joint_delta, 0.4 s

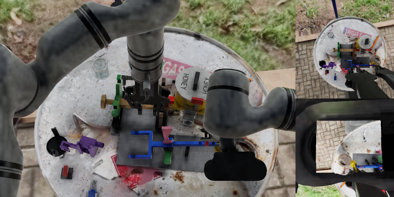R joints 81 84 -128 -96 -108 -104 81, 351 -122 104, 25 -16 -96, 4 99 -15, 7. L joints -102 -83 129 48 85 102 125, 377 45 187, 1 -1 -100, -4 -100 1, 24. Camera 12 29 846, 51 2 -86, 4 -100 0

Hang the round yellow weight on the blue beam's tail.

R501502499494498492552493 L500500500500500500500501
